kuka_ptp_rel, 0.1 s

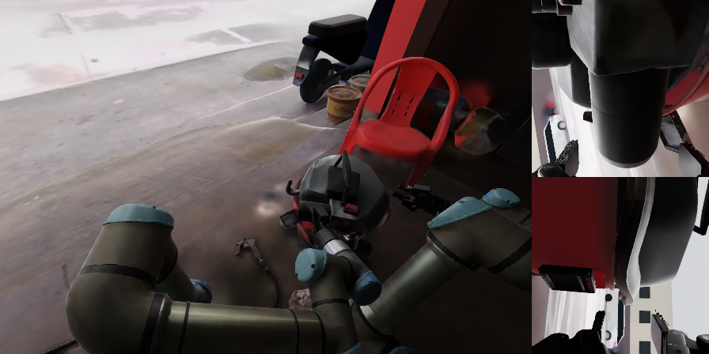R joints 36 -58 82 -23 -23 -92, 585 -459 273, 51 86 2, -3 0 100, 44. L joints 4 -91 109 -78 -27 -204, 398 -62 322, 87 28 -39, -42 2 -91, 88. Camera -56 71 989, 69 2 -72, 4 -100 1

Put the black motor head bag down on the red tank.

R: PTP_REL {A1 0.08, A2 -0.10, A3 0.13, A4 -0.03, A5 0.07, A6 -0.01}
R: GRIP(43.9)
L: PTP_REL {A1 -0.47, A2 0.00, A3 -0.43, A4 1.21, A5 -0.28, A6 -0.85}
L: GRIP(87.2)
